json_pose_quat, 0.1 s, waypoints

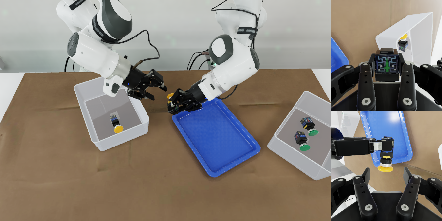R 506 -22 225, -5 70 -71, 6 -71 -70, 63. L 542 35 170, 5 -70 -71, 5 -71 70, 39. Camera 1035 -26 874, -57 3 -82, 3 100 2
{"right": {"position": [0.506, -0.022, 0.225], "rotation": [0.379, -0.925, -0.040, 0.012], "gripper": 0.063}, "left": {"position": [0.542, 0.035, 0.170], "rotation": [0.380, 0.924, 0.034, 0.013], "gripper": 0.039}}

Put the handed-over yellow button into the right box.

{"right": {"rotation": [0.373, -0.927, -0.038, 0.012]}, "left": {"position": [0.546, 0.035, 0.168], "rotation": [0.381, 0.924, 0.033, 0.012], "gripper": 0.000}}
